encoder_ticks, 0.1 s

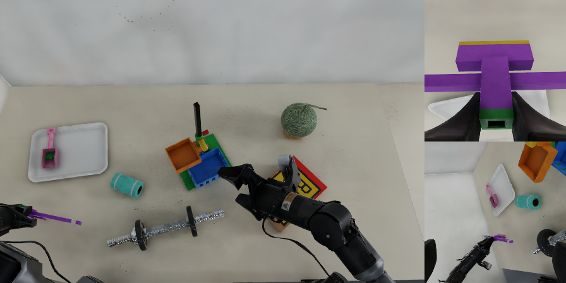R joints 35 58 -58 32 40 56, 219 -61 354, 47 73 -50, -31 -40 -86, 101. L joints 64 99 -55 -41 51 -78, 238 532 108, 49 -11 -86, 22 98 0, 24. Camera -2 -7 1046, 43 -1 -90, -2 -100 0
2450,2703,1387,2414,2500,2685,101,2772,3173,1424,1579,2634,1165,24

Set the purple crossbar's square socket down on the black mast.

2450,2703,1387,2414,2500,2685,102,2774,3168,1423,1581,2635,1163,0
